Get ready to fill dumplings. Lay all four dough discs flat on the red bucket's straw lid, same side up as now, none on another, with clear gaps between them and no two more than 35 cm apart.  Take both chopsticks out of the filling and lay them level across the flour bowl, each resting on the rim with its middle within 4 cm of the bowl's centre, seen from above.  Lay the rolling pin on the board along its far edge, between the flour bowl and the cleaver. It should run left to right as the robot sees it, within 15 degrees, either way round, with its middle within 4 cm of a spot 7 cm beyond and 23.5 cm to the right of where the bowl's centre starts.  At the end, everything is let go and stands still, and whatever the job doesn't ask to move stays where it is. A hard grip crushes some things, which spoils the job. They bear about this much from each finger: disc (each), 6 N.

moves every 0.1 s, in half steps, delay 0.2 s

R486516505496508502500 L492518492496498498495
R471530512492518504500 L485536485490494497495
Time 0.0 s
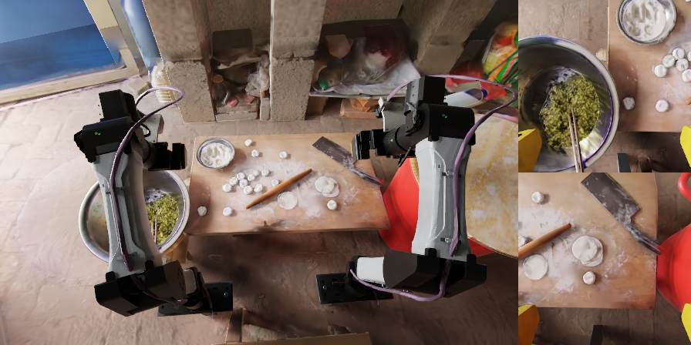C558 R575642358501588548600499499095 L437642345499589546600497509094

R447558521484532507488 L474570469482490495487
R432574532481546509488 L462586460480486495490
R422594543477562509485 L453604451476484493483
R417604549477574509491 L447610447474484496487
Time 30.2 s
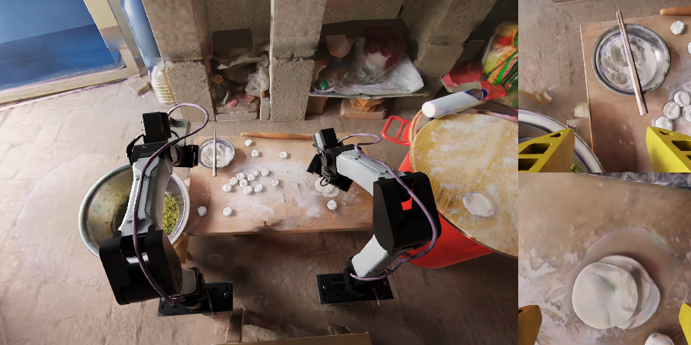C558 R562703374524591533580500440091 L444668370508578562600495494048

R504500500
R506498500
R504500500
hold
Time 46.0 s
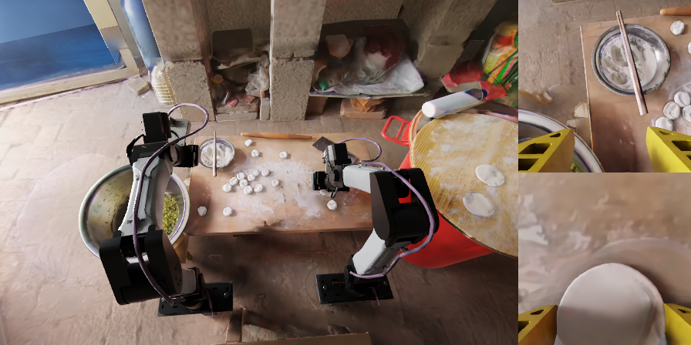C558 R561717376505591541599499489067 L444668370508578562600495494048

hold
R498490502502500500500
R498482506506500500500
R499466510512500501500
R501450516516500501500
R499432520522500503500
R499424520526500502500
R499440516520500501500
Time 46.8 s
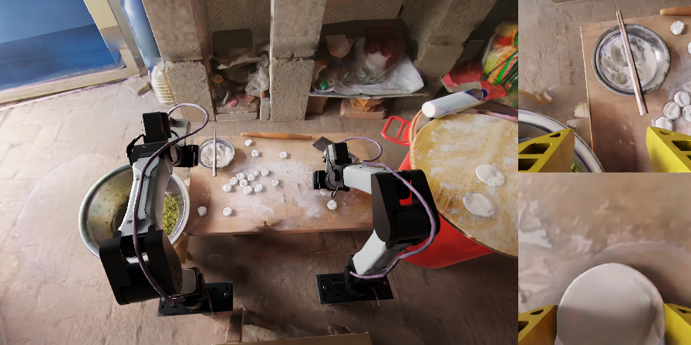C558 R560714377505589545599500489067 L444668370508578562600495494048

R499462510512500501500
R500480504506500500500
R502482504
R502482504
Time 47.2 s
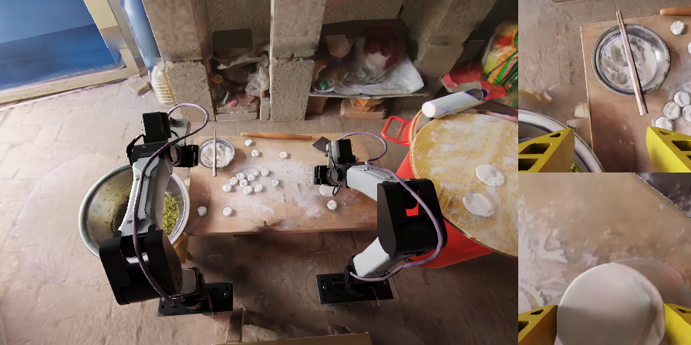C558 R560708379504586550599501489067 L444668370508578562600495494048

R502482504
R500484504
R500486504
R500490502
R502494502
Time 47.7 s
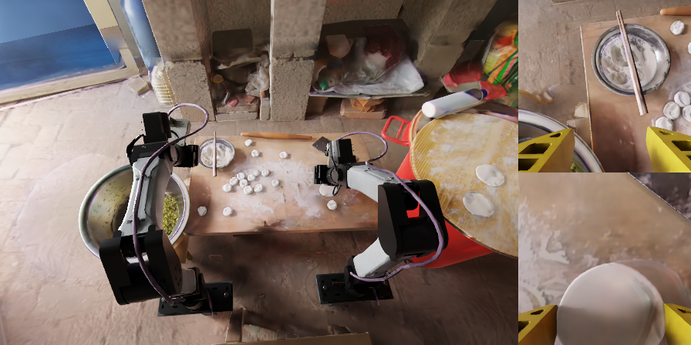C558 R560707379504585552599502489067 L444668370508578562600495494048

hold
hold
R500498504
R500498504
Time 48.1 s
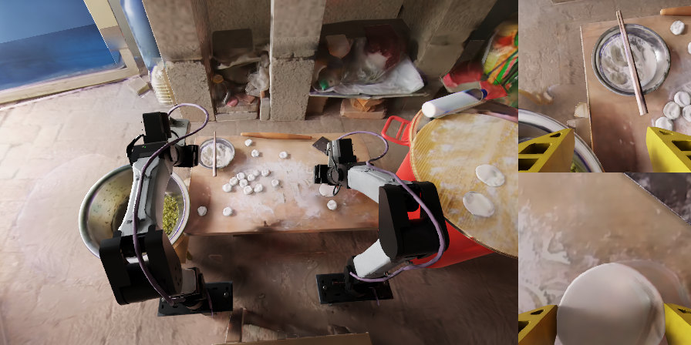C558 R560706379504585552599502489067 L444668370508578562600495494048

R502498504
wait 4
R506480500500504500500
R510458497500506500500
R520420497500512500500
R530394492498518500500
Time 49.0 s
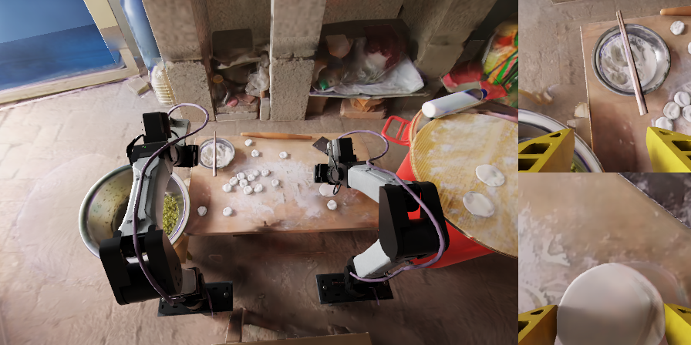C558 R561704379505585552599501489067 L444668370508578562600495494048

R541374486494524502500
R547372475488528501500
R548376465482528501500
R548380459478528501500
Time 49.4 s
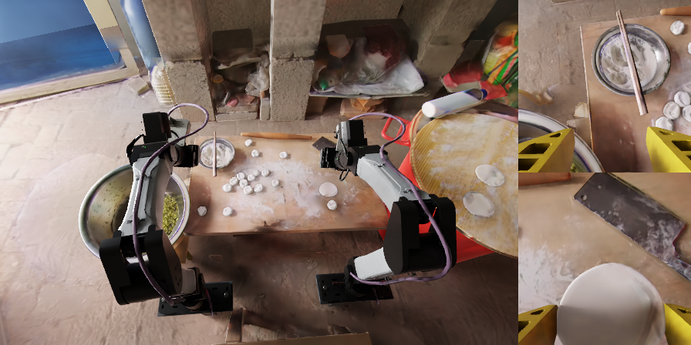C558 R566681383509582557598503480067 L444668370508578562600495494048

R555386453476530503500
R565394452476532503500
R585420451472534504500
R601442452470534504500
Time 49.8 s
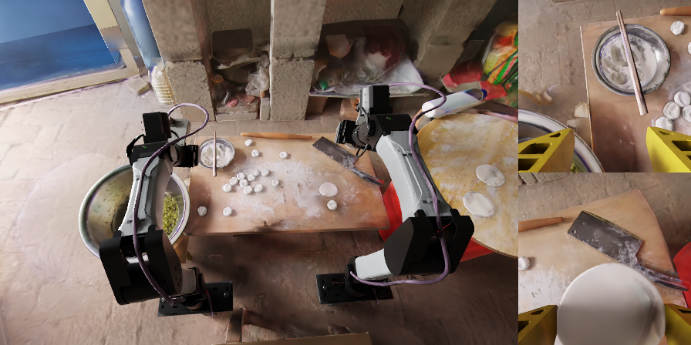C558 R574653381516581557594505467067 L444668370508578562600495494048

R621472451468534504500
R631488452470530506500
R636514454474526508500
R636530460477520509500
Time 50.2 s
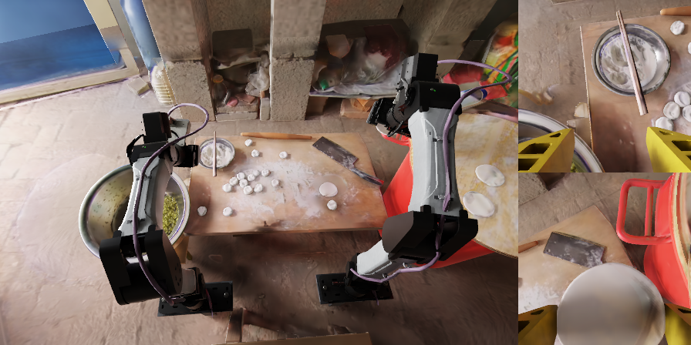C558 R596639376528583548584503446067 L444668370508578562600495494048

R628540468481514509500
R627538481484512509500
R609538488488508509500
R598540492492508508500
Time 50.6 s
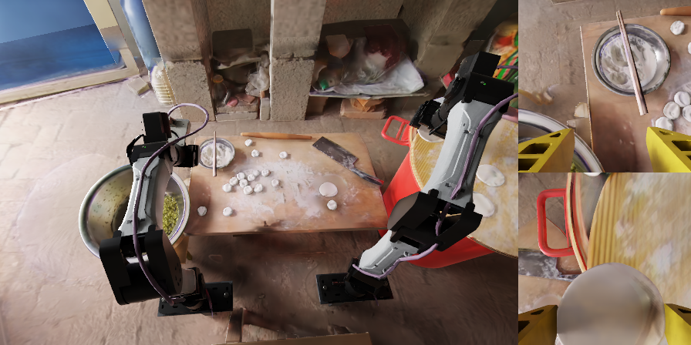C558 R622640368534587536574499432067 L444668370508578562600495494048

R564552496493502510500
R540562502491498513500
R519560509493494510500
R505562514495494510500
